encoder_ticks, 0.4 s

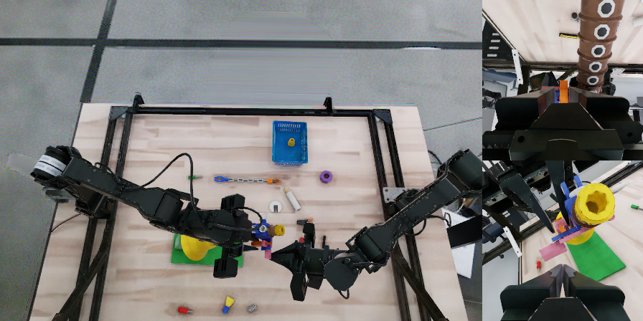R joints 37 91 50 12 40 -133, -163 -51 193, 12 93 -36, 86 -28 -44, 0. L joints -19 97 77 -21 -8 -12, -138 -2 224, -11 -77 -63, 99 -9 -7, 17. Camera -296 25 1045, 42 0 -91, 1 -100 0
2469,3087,2620,2183,2505,539,0,1833,3148,2925,1815,1953,1915,17

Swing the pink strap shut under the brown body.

2475,3075,2614,2174,2510,542,0,1832,3140,2924,1806,1953,1910,14
